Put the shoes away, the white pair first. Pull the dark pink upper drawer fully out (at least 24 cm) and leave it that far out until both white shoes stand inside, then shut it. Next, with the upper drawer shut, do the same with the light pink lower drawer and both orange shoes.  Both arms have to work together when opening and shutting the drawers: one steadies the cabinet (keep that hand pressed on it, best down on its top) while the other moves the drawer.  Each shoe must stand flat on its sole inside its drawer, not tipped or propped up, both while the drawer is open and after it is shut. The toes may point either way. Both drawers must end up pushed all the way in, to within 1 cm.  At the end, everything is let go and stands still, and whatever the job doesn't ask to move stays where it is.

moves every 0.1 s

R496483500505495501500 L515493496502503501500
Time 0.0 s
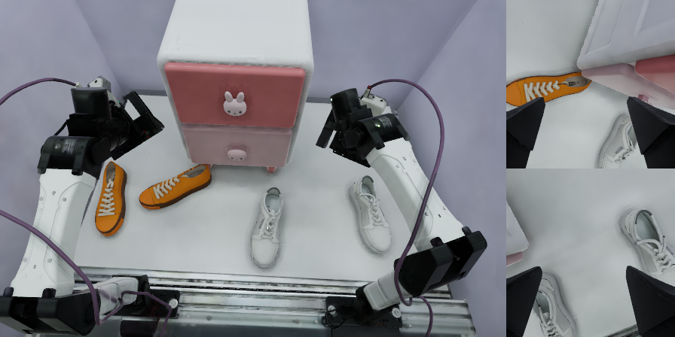C559 R565661362527577558589503455090 L435645360502560580584456531089

R492466500509491502500 L530486492503506502500
R486440500517484503500 L550475488506509504495
R481414500525479504500 L563464485510511504495
R475395500531475505500 L566453486514510504500
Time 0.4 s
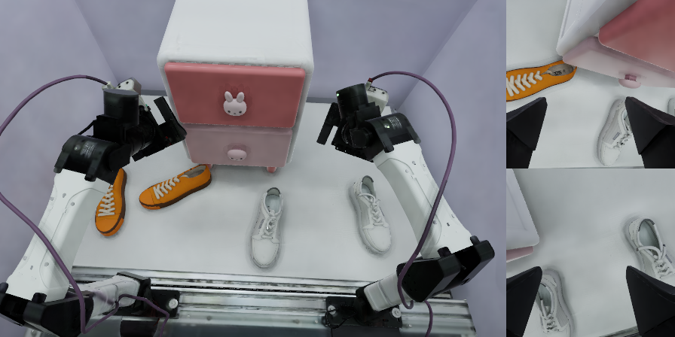C559 R562651362518571568594508467090 L453643356512559580590460517085

R470390501534473505500 L565447489516508503500
R468395503533473504460 L562452498516505502500
R466403506532473503460 L561460508514502502500
R461407511533474502460 L551472519512498502500
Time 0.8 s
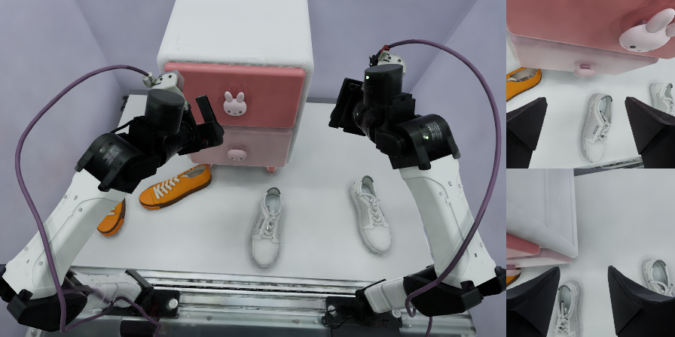C559 R555626363500552585598517490052 L474633352522551583592461499085

R458407514534474501460 L544474527512496501500
R452411525535475501460 L528474529512494498500
R448415535536476500477 L518472528512494496500
R443430546534478499500 L508472520511494495500
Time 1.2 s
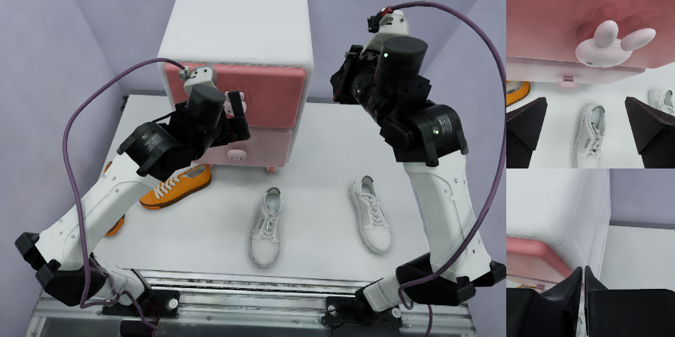C559 R545604369480526594597516516004 L487633358520548585594467497085

R441440551533479498500 L503473512510496495500
R444454547529482498500 L500474508508497495500
R450463541526485498500 L501476506507498495500
R462470527522488499500 L501477505507498495500
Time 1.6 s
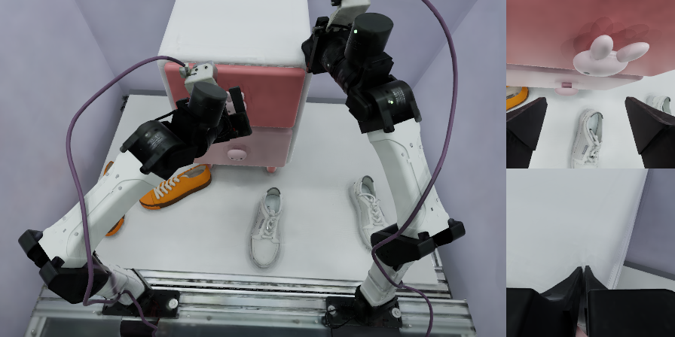C559 R528598389464507593593506536004 L487631360518546587594466498085

R470472517518491500500 L501478505507498495500
R482473506515493501500 L500479505506498496500
R488472499512495502500 L500480504506498496500
R493473495510496502500 L500480504506498496500
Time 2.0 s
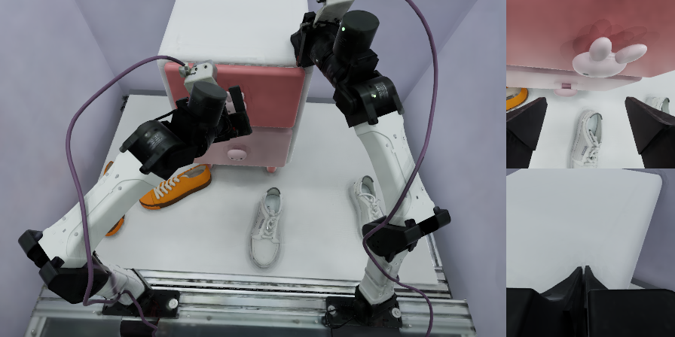C559 R523597394459502591591502541004 L488631360518545587594466498085

R494474494509497502500 L500480504506498496500
R495476494509497502500 L500480504506498496500
R495479495508498502500 L501480504506498496500
R494481495507498502500 L501480504506498496500
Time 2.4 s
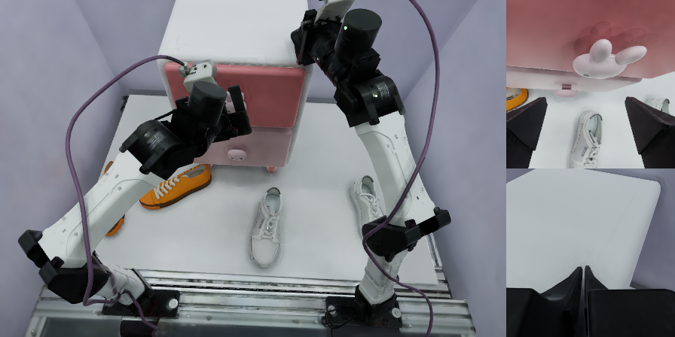C559 R523595393459500591591501541004 L487631360518545588594466499085

R495482495507498502500 L501482503505499496500
R495482495506498502500 L501485503504499497500
R495483495506498502500 L501486502504499497500
R495483495506498502500 L501486502504499497500
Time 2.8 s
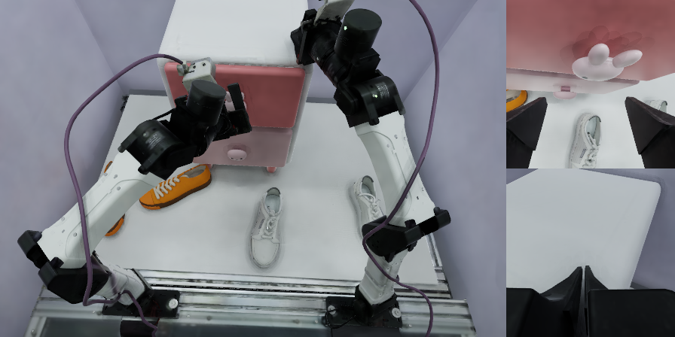C559 R523595393459499591591501541004 L487629361518544588594465499085

R495483495506498502500 L501487502504499497500
R495483495506498502500 L502487502504499497500
R495483495506498502500 L502487502504499497500
R495483495506498502500 L502487502504499497500
R496484496506498501500 L501488502504499497500
R498486496505498501500 L501488503503499497500
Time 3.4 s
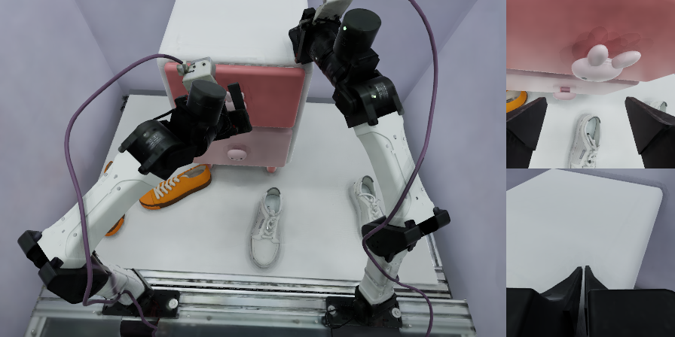C559 R522593393458497591591501542004 L487629361517543589594465499085

R500489497504499501500 L501489502503500497500
R500491498 L501489501503500497500
R501493498 L501491501502500498500
R501494498 L501492501
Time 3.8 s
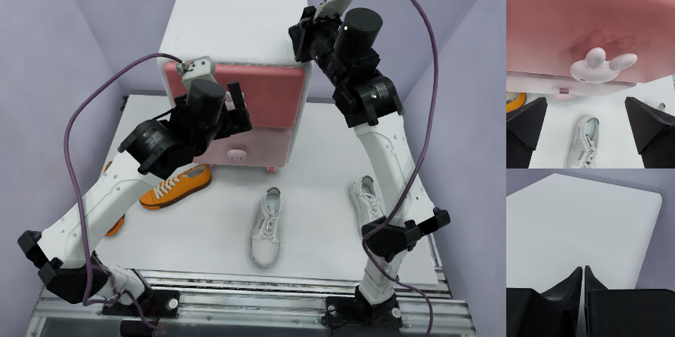C559 R522592393457495590590501543004 L488628361518542589593464499085

R501494498 L500492501
R501495498 L501493501
R501495498 L501493501
R501495498 L501493501
R503507494496500497500 L507498515500501496500
R505519490491500495500 L513503529498503494500
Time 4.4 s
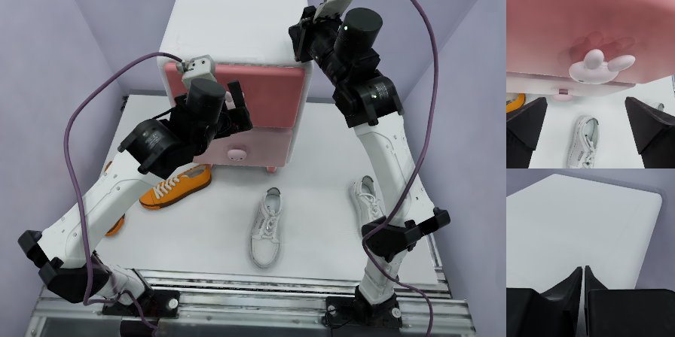C559 R522593393457496590590500543004 L488628362518542589593463498085

R508536485484500491500 L516507535498503494500
R510549481478500488500 L514510535499503495500
R512552478476500487500 L509503521500503496500
R513553476476500487500 L506493510502503496500
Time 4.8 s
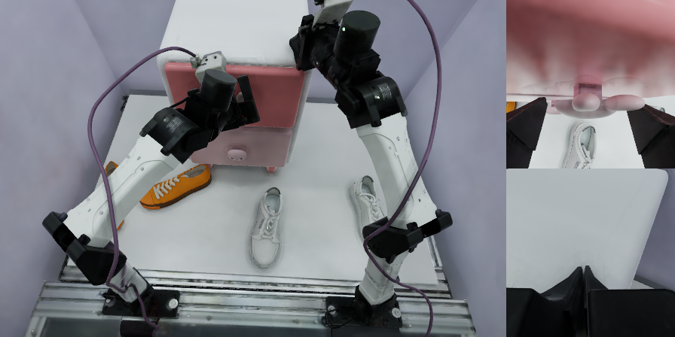C559 R523598390457506590590500543004 L492634371520546587593462499085

R511558479475500487500 L503487505503502496500
R509563483474500486500 L501487504503501496500
R507562487476500487500 L500489504503501497500
R506561490477500488500 L500491503502501497500
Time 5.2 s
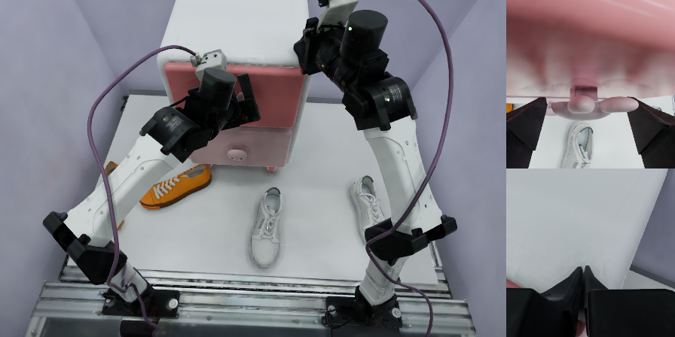C559 R525598387457510590590500543004 L493633371521545587592461498085

R504561493478500488500 L500491503502501497500
R504561493478500488500 L500491503502501497500
R504561493478500488500 L499491503502501497500
R504561493478500488500 L499491503502501497500
R504561493478500488500 L499491503502500497500
R504561493478500488500 L499491503502500498500
R504561493478500488500 L499491503502500498500
R504561493478500488500 L499491503502500498500
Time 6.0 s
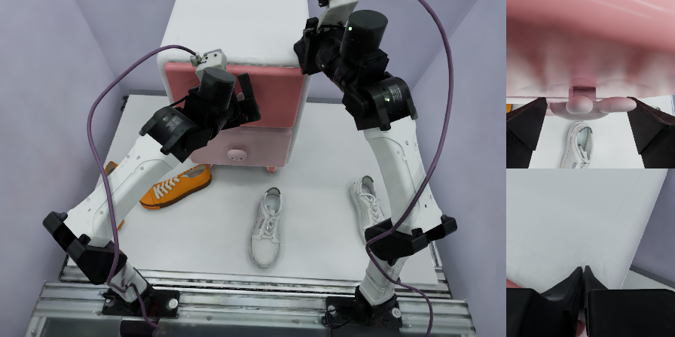C559 R525598387457510590590500543005 L493632371522544587592461497085

R503561493478500488500 L499492503502500498500
R504561493478500488500 L499492503
R504561493478500488500 L499493503
R504561493478500488500 L499494503
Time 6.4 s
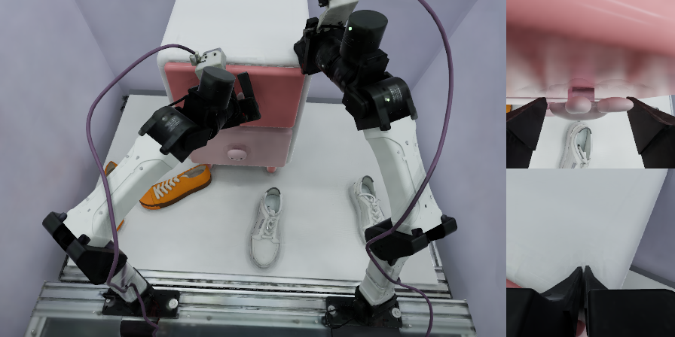C559 R525598387457510590590500543005 L493632371522544587592460497085

R504561493478500488500 L499495503
R504561493478500488500 L499495503
R504561493478500488500 L499496503
R504561493478500488500 L499495503
R504561493478500488500 L499496503
R504561493478500488500 L499495503
R503561493478500488500 L499495503
R504561493478500488500 L499495503
R504561493478500488500 L499495503
R504561493478500488500 L499496503
R503561493478500488500 L499496503
R504561493478500488500 L500498502
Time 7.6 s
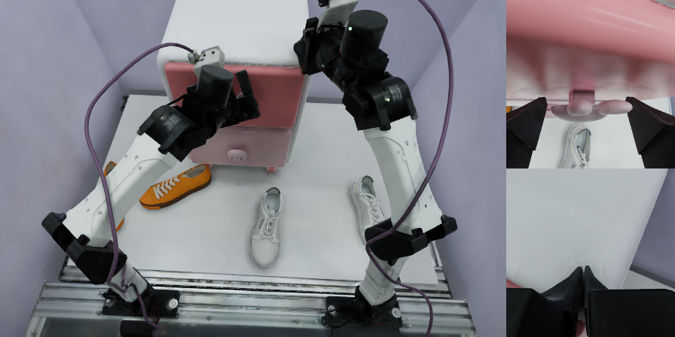C559 R525598387457510590590500543005 L493631372522543588591460497085

R504561493478500488500
R504561493478500488500
R504561493478500488500 L501499501501501499460
R504561493478500488500 L501499501501501499460
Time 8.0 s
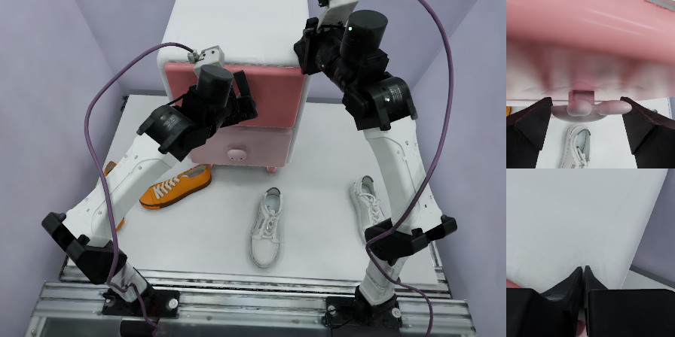C559 R525598387457510590590500543005 L493631372522543588591459497073

R503561493478500488500 L501500501500501499460
R504561493478500488500 L501500501500500499460
R504561493478500488500 L500500501500500499460
R504561493478500488500 L500499501500500499460
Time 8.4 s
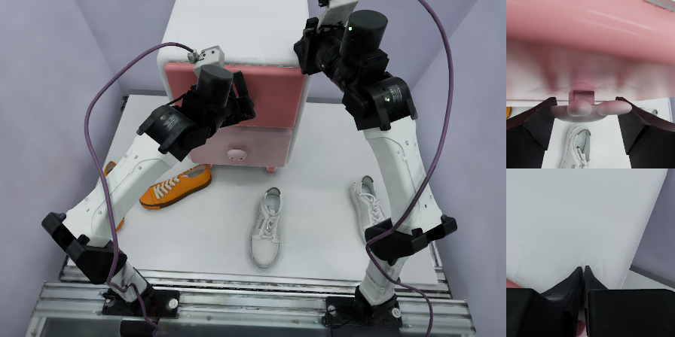C559 R525598387457510590590500543005 L493631372522543588591460497064

R503561493478500488500 L500500485
R503561493478500488500 L500500469
R504561493478500488500 L500501446
R504561493478500488500 L498502427
R503561493478500488500 L497502416
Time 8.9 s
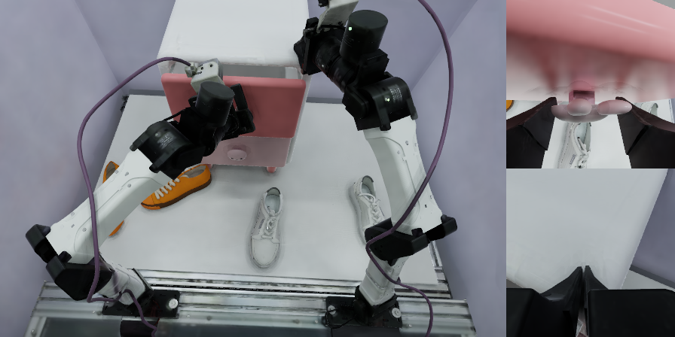C559 R525598387457510590590500543005 L492631360521542588592461497063

R504561493478500488500 L497502415
R504561493478500488500 L497502418
R504561493478500488500 L498501420499498496460
R504561493478500489500 L498501423500498494460
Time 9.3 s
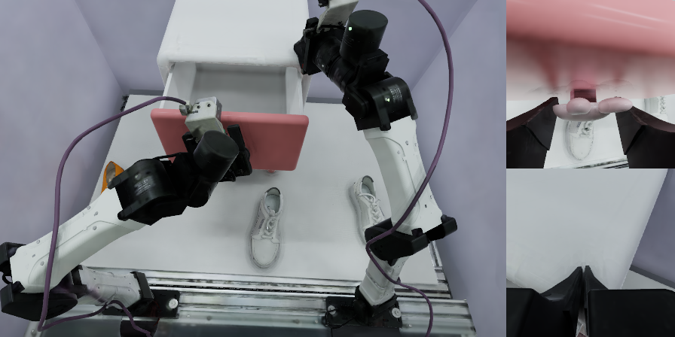C559 R525598387457510590590500543005 L491631338521543588594465494060

R503561493478500489500 L498500425500497493460
R503561493478500489500 L497499434500495491460
R503561494478500489500 L497498443499494489460
R503561494478500489500 L497498457498494489460
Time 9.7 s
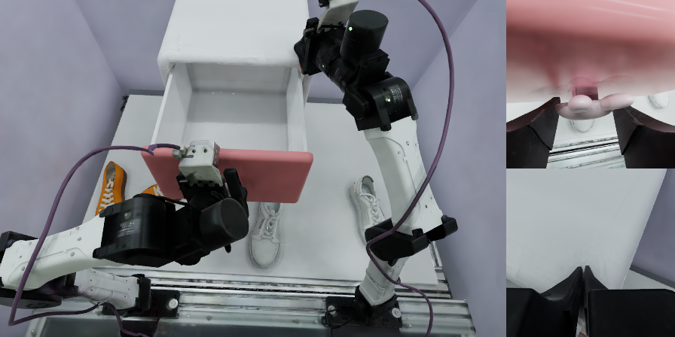C559 R525598386458510590590500543005 L491632314523542588594469491055

R503561494478500489500 L497498467498494489460
R503561494478500489500 L497498481498494490490
R503561494478500489500 L497497491499494490490
R503561494478500489500 L498497497499494490490
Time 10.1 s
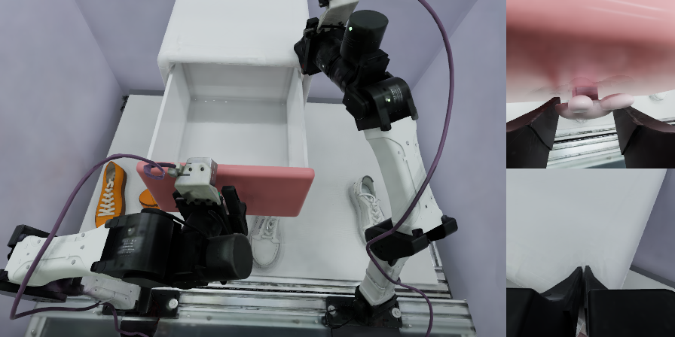C559 R525598386458510590590500543005 L491632307523542588594468491056

R503561494478500489500 L498497499499495490490
R501546497484500492500 L498497499499495490490
R499530501491500495500 L498497500499495490490
R497507506500500500500 L498497500499495490490
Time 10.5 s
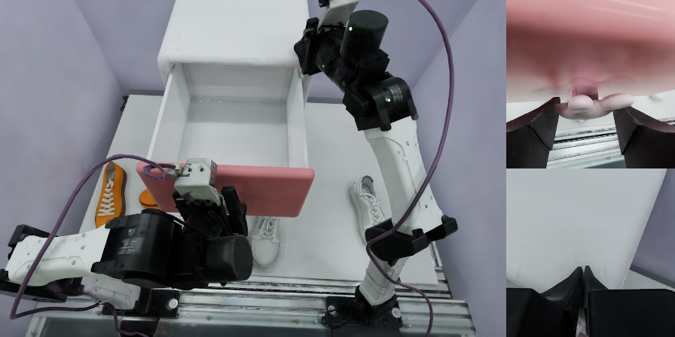C559 R525598387458510590590500543005 L491632307523542588594468491056

R494486511509500505500 L498497500499495490490
R505476499510502507500 L499497499499495490490
R518467486510504509500 L498497499499495490490
R537478463503508509540 L498497500499495490490
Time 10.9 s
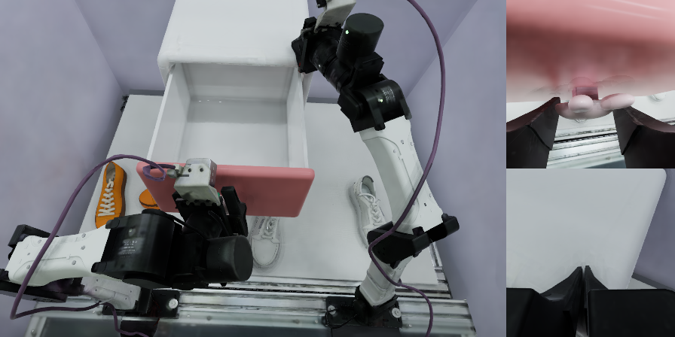C559 R524598388457505590590500543011 L491632307523542588594468491056

R555482442498512509540 L498497500499495491490
R564499433494515509540 L498497500499495491490
R565515435491518509540 L498497500499496491490
R559544447485519507540 L498497500499496491490
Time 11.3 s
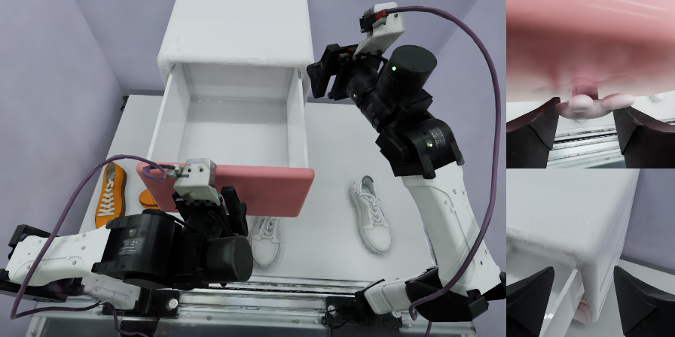C559 R539595365465504594594507535074 L491632307522542588594467492056

R551564459482519505526 L498497500499496491490
R542580466479519504507 L499497500499496491490
R536587467479518503500 L499497500499496491490
R529586465481517503500 L499497500499496491490
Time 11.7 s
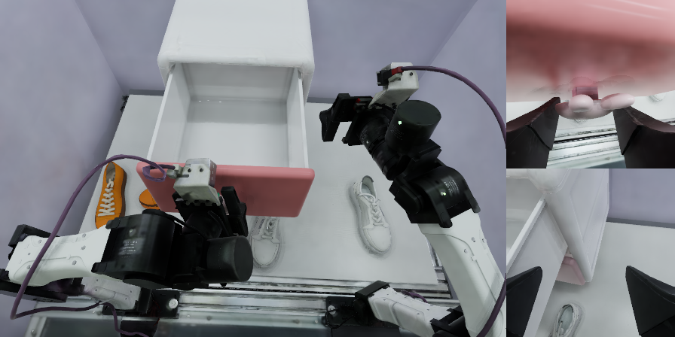C559 R550617353479520596597513519089 L491632307522542588594467492056

R524583463483516503500 L499497500499496491490
R517583462484515503500 L499497500499496491490
R515584465485515502500 L499497500499496491490
R512586467486514502500 L499497500499496491490
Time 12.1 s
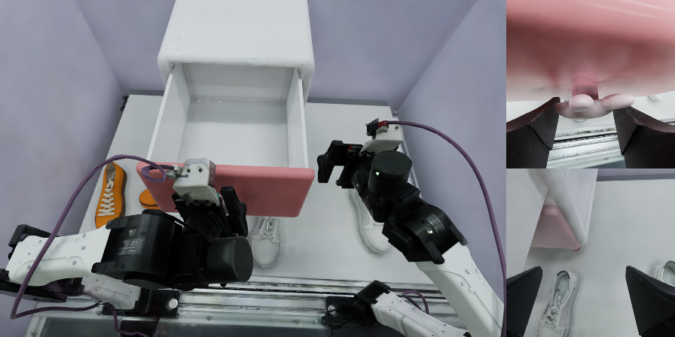C559 R552638341485531594598517511089 L491632307522542588594467492056

R510587468486514501500 L499497500499496492490
R506586469488513500500 L499497500499497493490
R502584471489513500500 L499497501499497493490
R496583472490512499500 L499497501500497494490
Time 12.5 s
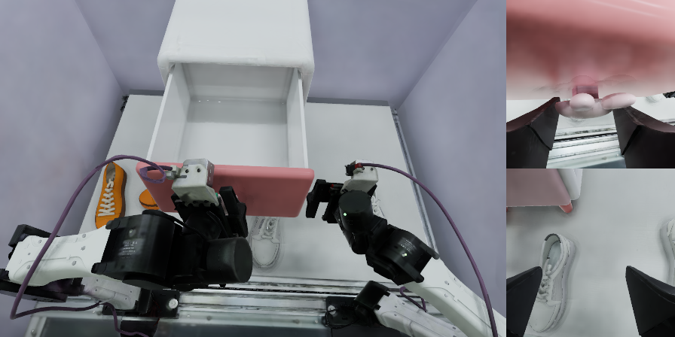C559 R549667329488545588599516505089 L491632307522542588593465493056

R492580475492512499500 L499497500500498494490
R485571478494511498500 L499497500500498494490
R480565482496511497500 L499497501500497494490
R473555488498511495500 L499497501500497494490
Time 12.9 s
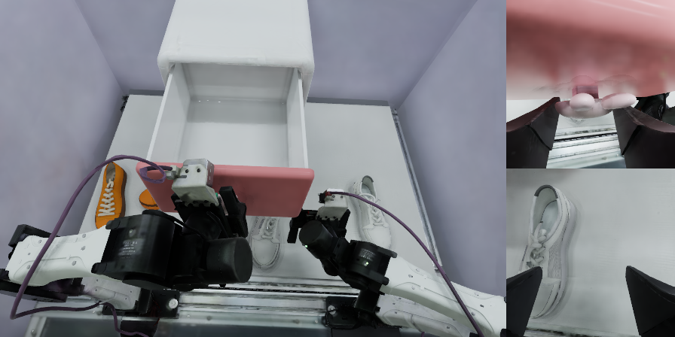C559 R540689320490555583599512503089 L491632307522542588593465493056

R468548492501511494500 L499497501500497494490
R468531499504511494500 L499497501500497494490
R468515506507510495500 L499497501500497494490
R466492517510510498500 L499497501500497494490
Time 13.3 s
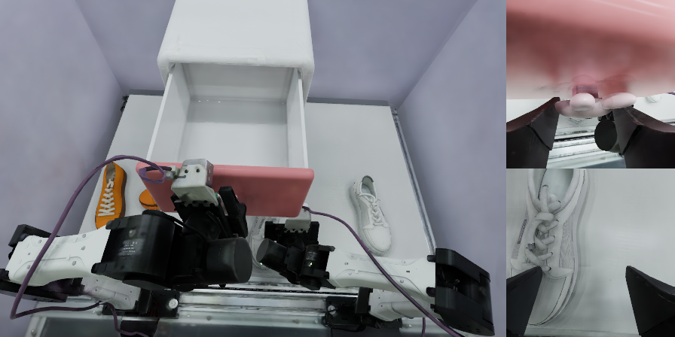C559 R527704317499559581600501501089 L491632307522542588593464494056

R467484524512510497500 L499497501500498495490
R476481529512510493500 L499497501500498495490
R484481533511510489500 L499497501500498495490
R495480532510510488500 L499497501500498496490
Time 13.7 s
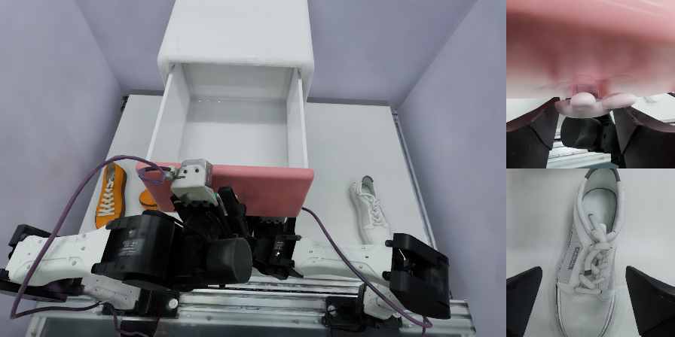C559 R513700324503553585600501496089 L491632307522542588593464494056

R504481530509510487500 L499496501500499496490
R515487522507508487500 L499496501500499496490
R518488516507506489500 L499496501500499496490
R518489511506505491500 L499496501500499496490
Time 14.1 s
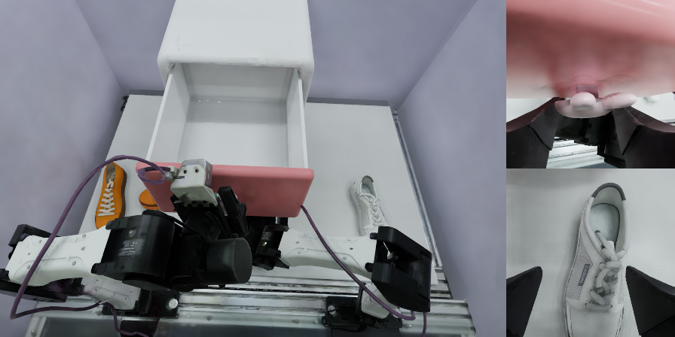C559 R511699328508552585600496493089 L491632307522542588593463494056

R517489510506505492500 L500496501500499496490
R516489510506505493500 L499496501500499496490
R516489510506505493500 L499496501500499496490
R516489510506505493500 L499496501500499496490
R516489510506505493500 L499497501500499496490
R516489510506505493500 L499496501500499496490
R515489510506505493500 L499496501500499496490
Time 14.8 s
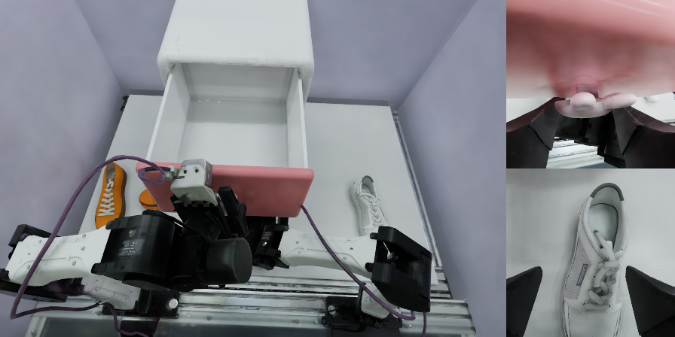C559 R511699328508552585600495493089 L491632307522542588593463494056

R515489510506505494500 L500497501500499496490
R513490510506505495500 L500497501500499496490
R511490510506505496500 L500497501500499496490
R511490509506505496500 L499496501500499496490
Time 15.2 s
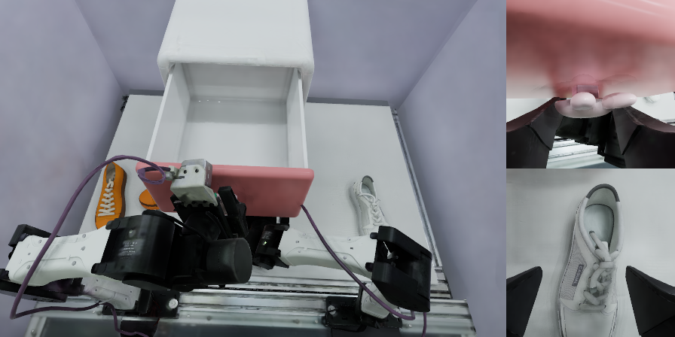C559 R513698328510552585599492493089 L491632307522542588593463494056

R511490509506505496500 L499496501500499496490
R510490509506504497500 L500497501500499496490
R509490509506504497500 L500497501500499496490
R509490509507504497500 L500497501500499496490
R509490509507504497500 L500497501500499496490
R509490509507504497500 L499497501500499496490
R509490509506504497500 L500497501500499496490
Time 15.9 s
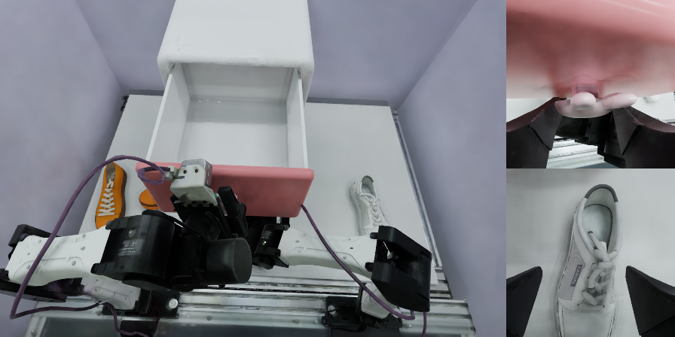C559 R513698328511552585599491493089 L491632307522542588593463494056

R509490509506504497500 L500497501500499496490
R509490509506505498500 L500497501500499497490
R509490509506504498500 L500497501500499497490
R509490509506504498500 L500497501500499497490
R512502514507504501500 L500499501500500499505
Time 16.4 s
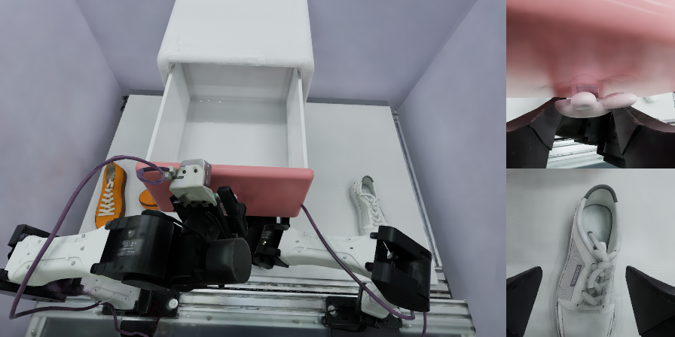C559 R513698328511552585599491493089 L491632307522542588593463495056

R516514518507504504500 L500502501500500500500
R516525517507504504500 L500502501
R516532512505503502500 L500502501
R508525507504502502500 L500502502502501504500
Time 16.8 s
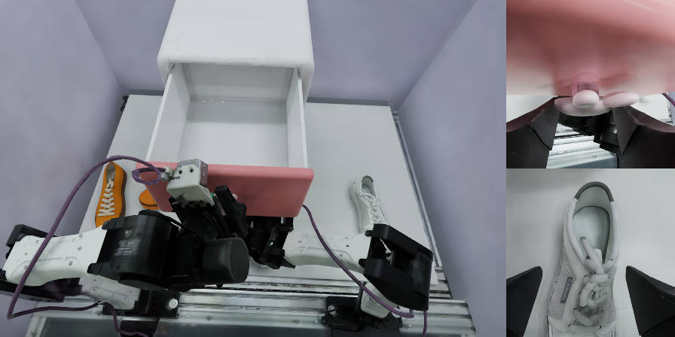C559 R516705332510549587600496491089 L491632306523543587591458496056

R507524505503502500500 L500502502502501505500
R509519504502502497500 L500502502502501505500
R511514503502503496500 L499502502502501505500
R513509502501503496460 L499502502502501505500
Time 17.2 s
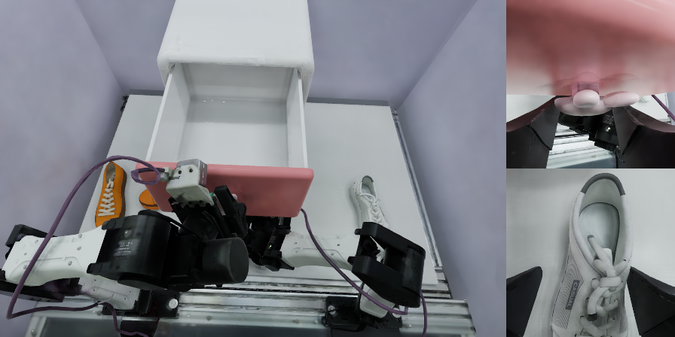C559 R514709332509548588600498491084 L491632306523543587591458496056

R514507501501503495460 L499502502502501506500
R513507500501502496460 L500502502502501506500
R511508499500502497460 L499502502502501506500
R511508499500502497460 L499502502502501506500
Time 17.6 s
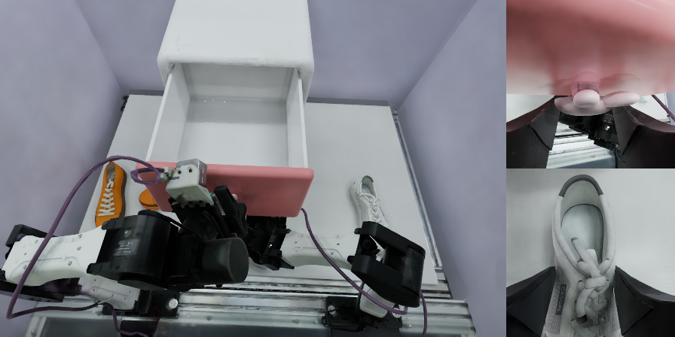C559 R515709333510547588599498490061 L491632306523543587590457497056

R511508499500502497460 L499502502502501506500
R513493498500502497490 L499502502502501506500
R515479497501502497490 L499502502502501506500
R527476492501502498490 L499502502502501506500
R537473488503502500490 L499502502502501506500
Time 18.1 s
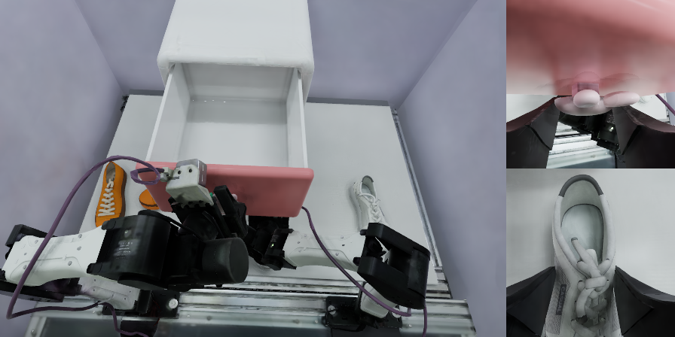C559 R518706332511548587599496490061 L491632306523543587590457497056

R545474487504502503490 L499501502502501506500
R552481485504502502490 L499501502502501506500
R551483487505502501490 L499501502502501506500
R548482489505502501490 L499501502502501506500
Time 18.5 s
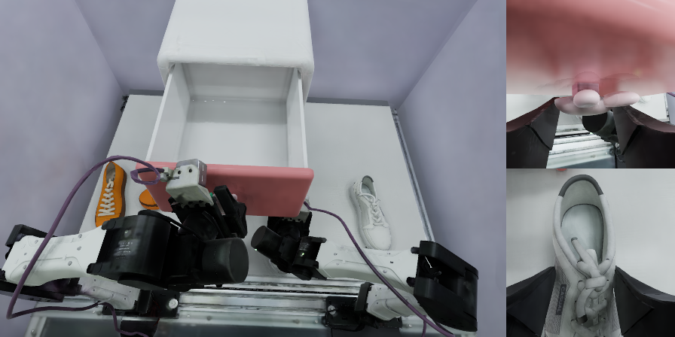C559 R530700327508546589600502490061 L491632306523543587590457497056

R546475493506502501490 L499501502502501506500
R545469495506501500490 L499501502502501505500
R544463498506501499490 L500501502502501505500
R544460501506501498490 L499501501502501505500
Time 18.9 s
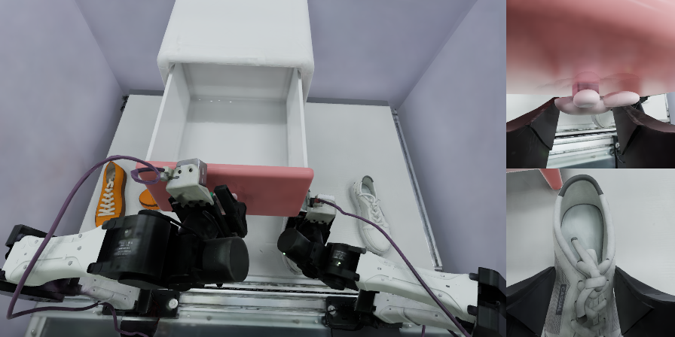C559 R540688325503540591599510492061 L491632307523543587590458497056

R542452503505500496490 L500501501502501505500
R538445504505498495490 L499501501502501505500
R531431505505495495490 L499501501502501505500
R524418507507493497490 L499501501502501505500
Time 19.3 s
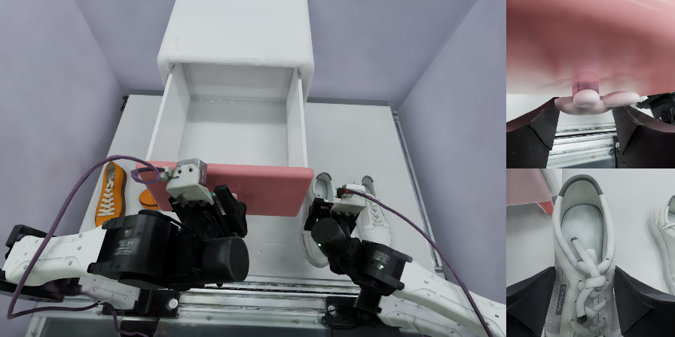C559 R551671326502535594599511494061 L491632307523543587590458497056

R519412507508491497490 L500501501502501505500
R515413506508490496490 L500501501502501505500
R509415505508489494490 L500501501502501505500
R504414505509488495490 L499501501502501505500
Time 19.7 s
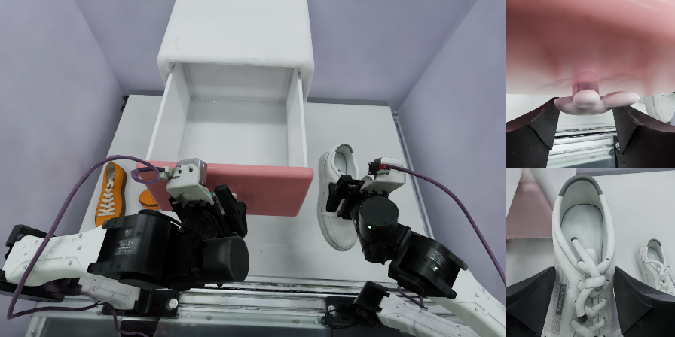C559 R556642328496525597599511501061 L491632307523543588591458497056

R498414506511486495490 L499501501502501505500
R493415508511486495490 L499501500502501504500
R487415509512484496490 L500501500502501504500
R482412509514483497490 L499501500501501504500
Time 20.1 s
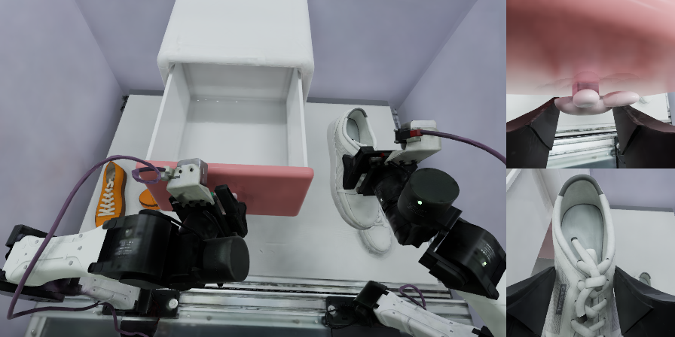C559 R556615331486516598599506513061 L491632307523542588591458496056

R474413510516481499490 L499501500501501504500
R467414510517480499490 L500501500501501504500
R456419511517478501490 L499501500501501504500
R448423512516477502490 L500501500501501504500
